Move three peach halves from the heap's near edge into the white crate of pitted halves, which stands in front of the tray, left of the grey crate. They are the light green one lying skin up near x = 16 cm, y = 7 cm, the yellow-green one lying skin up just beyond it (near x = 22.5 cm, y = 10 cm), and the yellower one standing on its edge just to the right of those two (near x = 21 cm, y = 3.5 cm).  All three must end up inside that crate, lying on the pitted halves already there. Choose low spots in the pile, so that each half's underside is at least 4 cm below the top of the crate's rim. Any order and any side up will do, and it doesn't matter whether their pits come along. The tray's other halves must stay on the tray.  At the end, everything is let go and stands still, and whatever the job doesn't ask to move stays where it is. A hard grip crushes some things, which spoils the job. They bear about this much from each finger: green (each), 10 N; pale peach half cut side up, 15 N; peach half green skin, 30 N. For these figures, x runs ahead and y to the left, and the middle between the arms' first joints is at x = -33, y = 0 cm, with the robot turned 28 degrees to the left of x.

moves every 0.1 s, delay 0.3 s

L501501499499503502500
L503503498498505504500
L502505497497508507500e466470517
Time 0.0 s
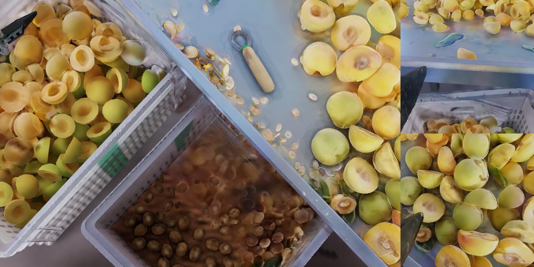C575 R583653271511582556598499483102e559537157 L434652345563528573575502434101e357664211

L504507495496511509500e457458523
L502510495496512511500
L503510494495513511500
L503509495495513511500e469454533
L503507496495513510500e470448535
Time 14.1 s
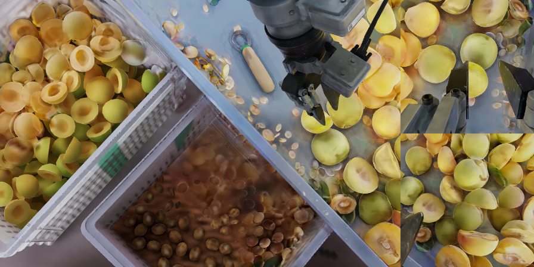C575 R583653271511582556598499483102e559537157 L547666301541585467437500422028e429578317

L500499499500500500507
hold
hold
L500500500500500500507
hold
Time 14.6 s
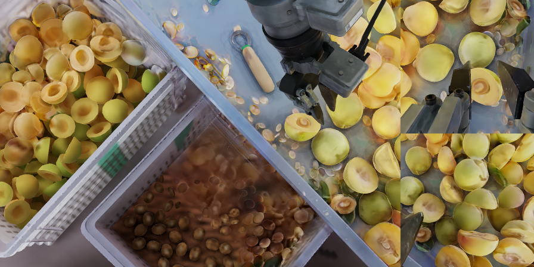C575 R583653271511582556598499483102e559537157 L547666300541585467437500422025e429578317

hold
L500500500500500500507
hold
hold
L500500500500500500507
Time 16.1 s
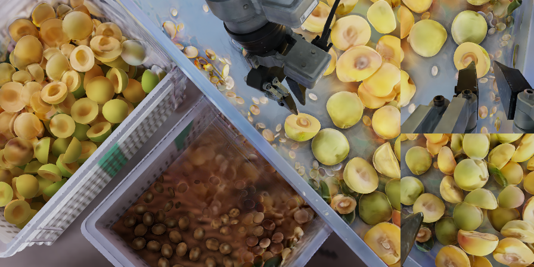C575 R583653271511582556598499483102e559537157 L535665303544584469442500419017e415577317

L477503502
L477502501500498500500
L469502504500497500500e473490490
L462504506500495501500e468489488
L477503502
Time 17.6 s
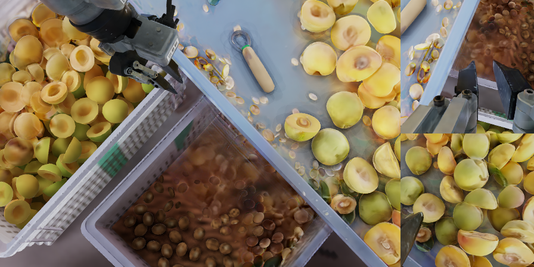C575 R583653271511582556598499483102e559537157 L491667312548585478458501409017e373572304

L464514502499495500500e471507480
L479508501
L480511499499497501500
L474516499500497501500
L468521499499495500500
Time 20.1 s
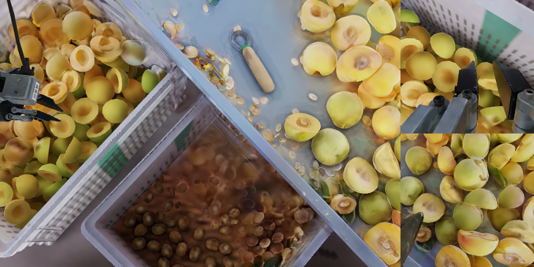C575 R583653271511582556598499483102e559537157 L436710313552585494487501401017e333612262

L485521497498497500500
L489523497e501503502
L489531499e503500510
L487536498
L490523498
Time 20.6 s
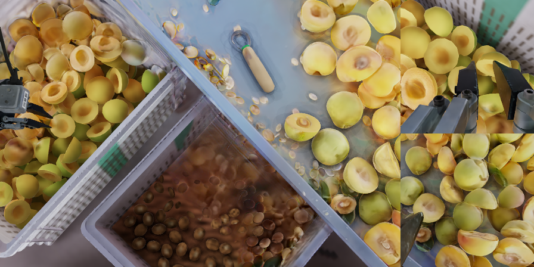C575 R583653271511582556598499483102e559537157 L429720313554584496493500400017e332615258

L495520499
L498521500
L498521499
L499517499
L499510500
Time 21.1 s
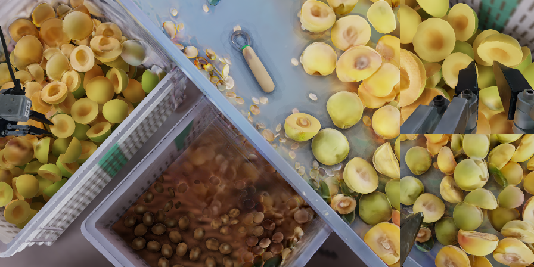C575 R583653271511582556598499483102e559537157 L426733313553585496493500400017e333617262

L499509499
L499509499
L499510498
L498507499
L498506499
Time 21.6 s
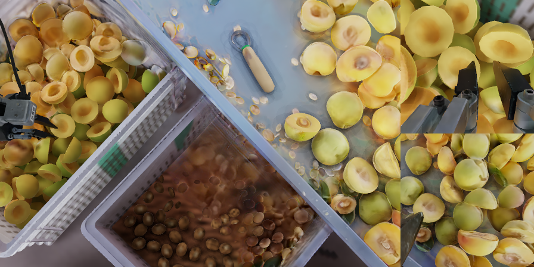C575 R583653271511582556598499483102e559537157 L426739313553585496493500400017e334625260

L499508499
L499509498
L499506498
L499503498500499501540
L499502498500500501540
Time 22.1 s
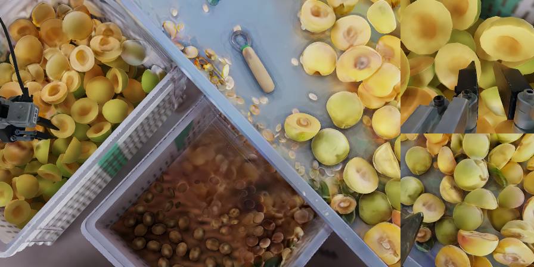C575 R583653271511582556598499483102e559537157 L426743313553585496493500400017e335628259

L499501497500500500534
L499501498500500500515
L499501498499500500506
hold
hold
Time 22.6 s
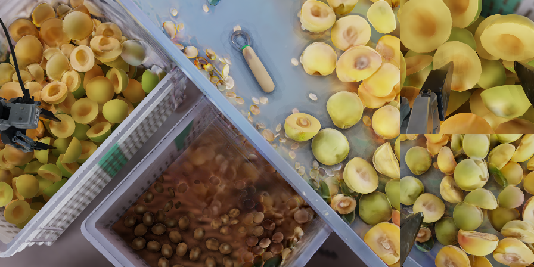C575 R583653271511582556598499483102e559537157 L426744313553585497494500400059e335629259

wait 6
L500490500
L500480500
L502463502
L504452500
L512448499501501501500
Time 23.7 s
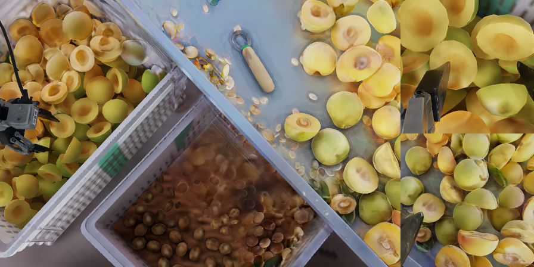C575 R583653271511582556598499483102e559537157 L425741312553585496494499400062e335626259

L519449496500500501500
L529449498501496499500
L535451503502494499500
L540454500501494499500
L541454502501495500500
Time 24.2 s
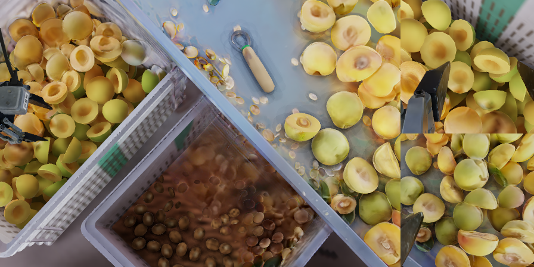C575 R583653271511582556598499483102e559537157 L430718312552586497497499400062e332613260

L541455501501495500500
L539456501502495500500
L538458499501495501500
L538458500501495501500e523433545
L534460501502495502500e530426540
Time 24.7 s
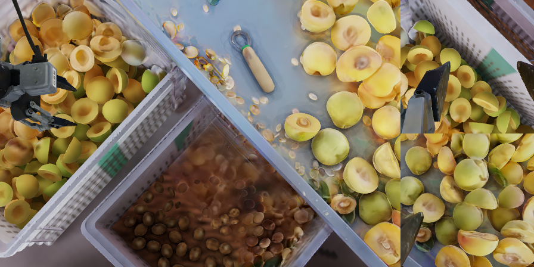C575 R583653271511582556598499483102e559537157 L448696313551586504511498401062e334609266

L537462498501495502500
L542466497502495502500
L546470495502495501500
L542479492501496501500e554444523
L537486493501496500500e555447516
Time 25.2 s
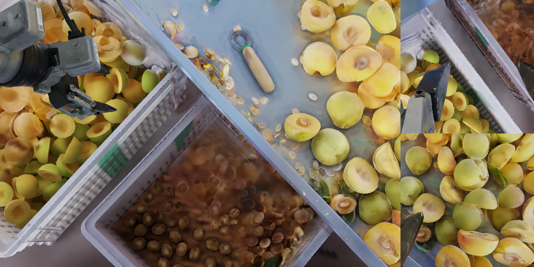C575 R583653271511582556598499483102e559537157 L468675314549586511524498403062e349579285

L532489496501495501500
L519493498501497501500
L523496496501498500500
L530498492500495501500e546478509
L536497490501495501500e554477508
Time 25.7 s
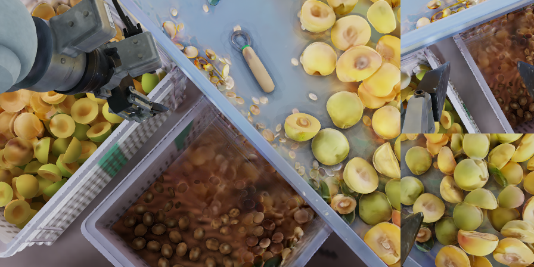C575 R583653271511582556598499483102e559537157 L487667311547587516534499406062e373556295

L522498495
L522500494500498500500
L530502492499495500500
L538502489500496500500
L523501493
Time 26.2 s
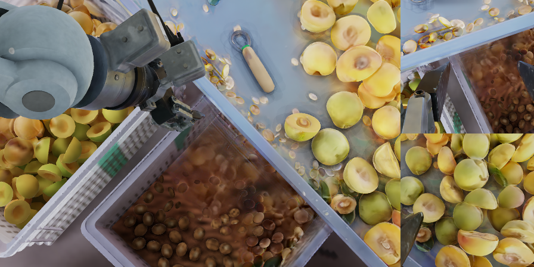C575 R583653271511582556598499483102e559537157 L499666308544587520541500409062e392548299

L523501494500497500500
L530502492500495501500
L538502488501496500500e539515513
L524500493e517521516
L521502491498498500500
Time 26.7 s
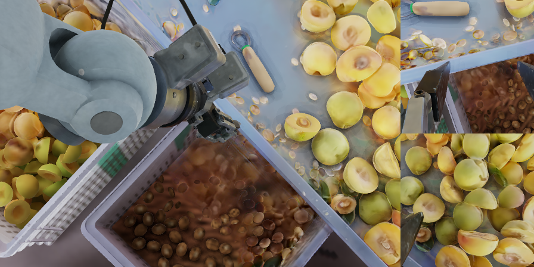C575 R583653271511582556598499483102e559537157 L513667304541588523549499413062e409547301

L523501493499497500500
L525500493500497499500e520521513
L519500494500497500500e512528517
L517501492
L512500494
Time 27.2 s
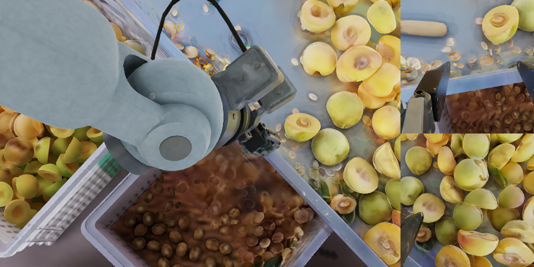C575 R583653271511582556598499483102e559537157 L525668301539588526555501416062e423552305

L508500496500499500500e503521511
L508500497e502528514
L510501494498499499500
L510499496
L509499496e505522509
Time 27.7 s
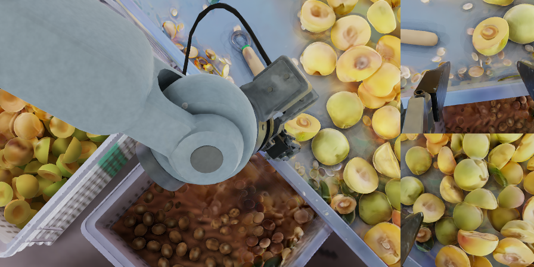C575 R583653271511582556598499483102e559537157 L531669299538588528557501418062e427562310

L508500497500499500500e504529512
L505501495
L504499497
L503499498
L502499499
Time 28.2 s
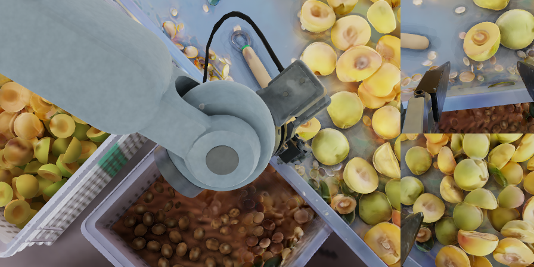C575 R583653271511582556598499483102e559537157 L534669298537589528559501419062e429572315

L501499499
L501499498
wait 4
L503507501
L505514503
L506520506e504530508
L507522508e503536510
L508523505
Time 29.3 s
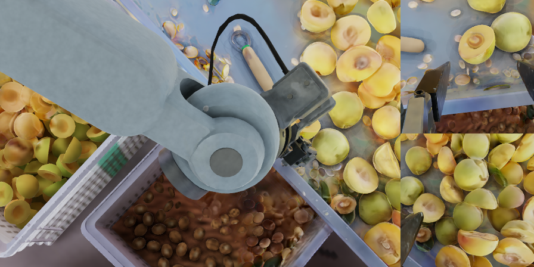C575 R583653271511582556598499483102e559537157 L536670298538588528559500419062e430574315

L508521507
L506518506
L504516506e501524504
L504513505e500526504
L504513503
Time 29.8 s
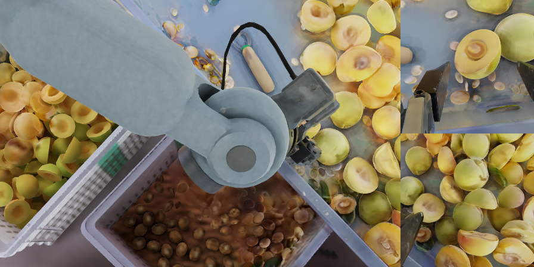C575 R583653271511582556598499483102e559537157 L540680300538588528559500419062e434586318

L503506504500499499495
L501502502500500500495
L499501501500500500495
L499501501500500500495
L499501501500500500495
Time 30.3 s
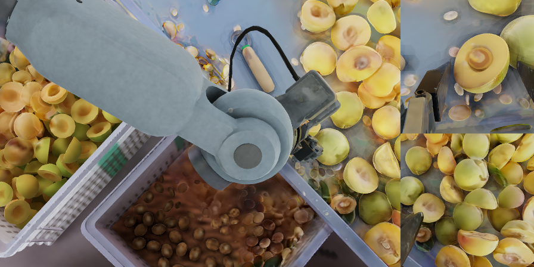C575 R583653271511582556598499483102e559537157 L542685302538588528559500419060e434593319

L499501501500500500495
L499501501500500500495
L499501501500500500495
L500500500500500500495
L500500500500500500495
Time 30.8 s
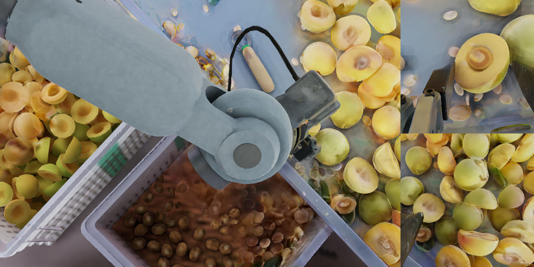C575 R583653271511582556598499483102e559537157 L542685302538588528559500419052e434593319

L500500500500500500495
L500500500500500500495
L500500500500500500495
L500500500500500500495
L500500500500500500495
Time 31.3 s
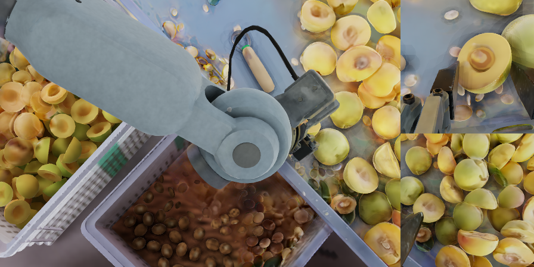C575 R583653271511582556598499483102e559537157 L541685302538588528559500419045e434593319

L500500500500500500495
L500500500500500500495
L500500500500500500495
L500500500500500500495
L500500500500500500495
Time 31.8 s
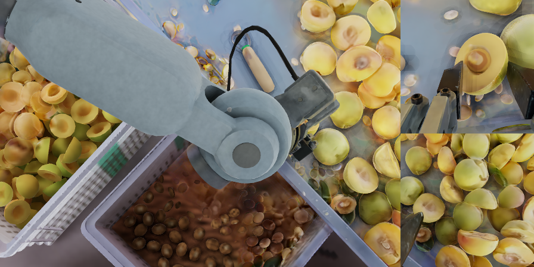C575 R583653271511582556598499483102e559537157 L541685302538588528559500419037e434593319

L500500500500500500495
hold
hold
hold
hold
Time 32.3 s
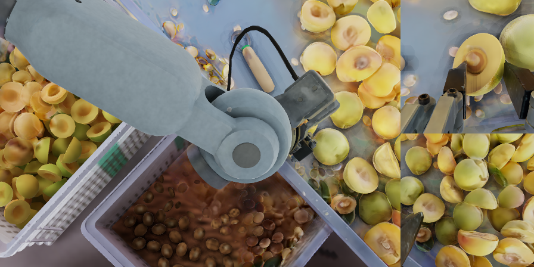C575 R583653271511582556598499483102e559537157 L542685302538588528559500419031e434593319

L500492500
L500483500
L500474501
L501468501e492497501
L494468502e486499502
L489471501
L483477503
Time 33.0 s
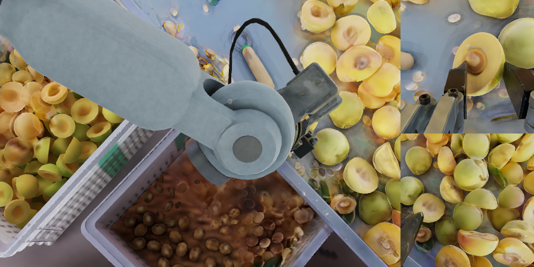C575 R583653271511582556598499483102e559537157 L540679303537589528559501419031e432590319

L485482503
L486488502
L489490501
L491491502
L496493500
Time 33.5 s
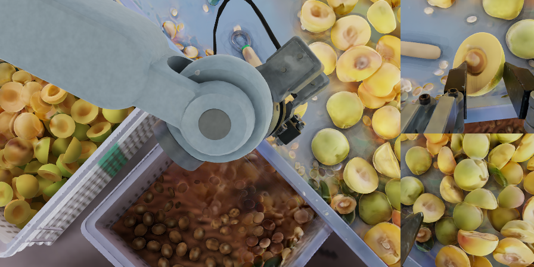C575 R583653271511582556598499483102e559537157 L533668304538588528559500419031e423588320

L497494500
L496494501
L495494502
L495494501
L495494501
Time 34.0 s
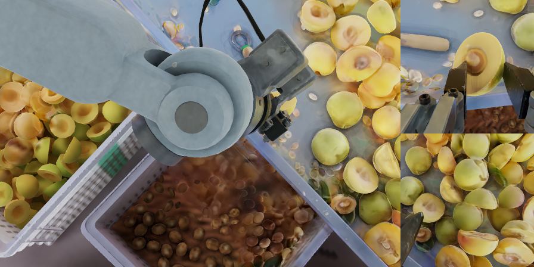C575 R583653271511582556598499483102e559537157 L529666305538588527559500419031e419586320

L498495501
L501496500
L501497500
L501497500
L502497500
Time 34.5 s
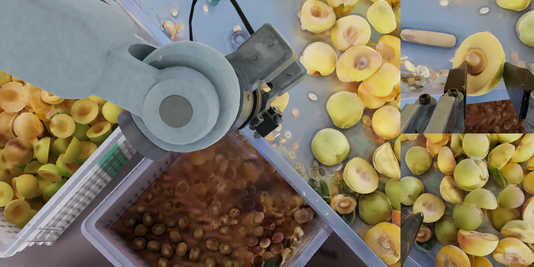C575 R583653271511582556598499483102e559537157 L526665305538588528559500419031e415586320

L502497500
L501498500
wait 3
L490500502500500500495
L480500504500501500495
L471501505500501500495
L465503505500502501507
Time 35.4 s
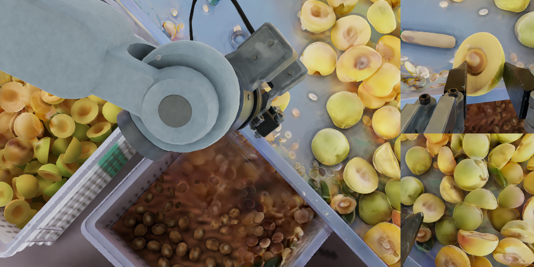C575 R583653271511582556598499483102e559537157 L526664305538588528559500419031e414586320

L465504504
L465504505
L464504505500502500500e458496488
L463504505e457495485
L476503503
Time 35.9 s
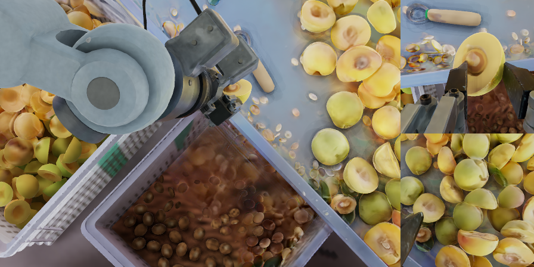C575 R583653271511582556598499483102e559537157 L511664309539588527557500418030e397586318

L477504502500502501500
L469505503
L463506505499501501500e458500478
L477505501e475493485
L477507503500501500500
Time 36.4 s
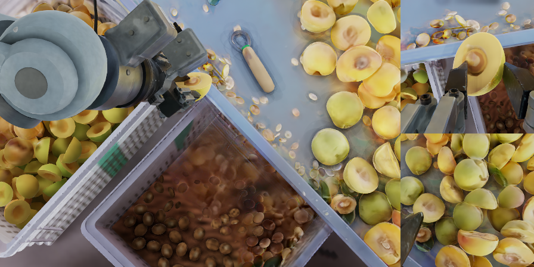C575 R583653271511582556598499483102e559537157 L496665312540588526555500416030e379586312

L470511502
L463515501499501501500
L477511498e479499482
L479513498e481498482
L473516501500501500500
